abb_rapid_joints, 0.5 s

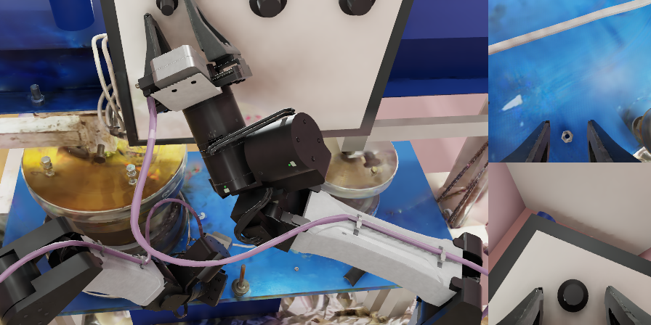R joints 69 91 100 40 27 -66, 217 42 673, 64 38 67, 4 -89 46, 42. L joints -55 105 46 6 -17 -21, 269 4 28, 56 -31 -77, -48 -88 0, 26. Camera -248 2 970, 66 -6 -75, -5 -100 5
T_ROB_R: MoveAbsJ [69.1,91.2,100.4,40.0,27.4,-66.5], vmax, fine, tool0;
T_ROB_R: g_MoveTo 42.1;
T_ROB_L: MoveAbsJ [-55.5,105.1,45.6,5.8,-16.6,-21.3], vmax, fine, tool0;
T_ROB_L: g_MoveTo 26.4;

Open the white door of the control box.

T_ROB_R: MoveAbsJ [67.3,92.1,101.3,39.0,25.8,-63.6], vmax, fine, tool0;
T_ROB_R: g_MoveTo 41.7;
T_ROB_L: MoveAbsJ [-55.4,106.5,43.7,8.4,-16.2,-21.1], vmax, fine, tool0;
T_ROB_L: g_MoveTo 26.3;
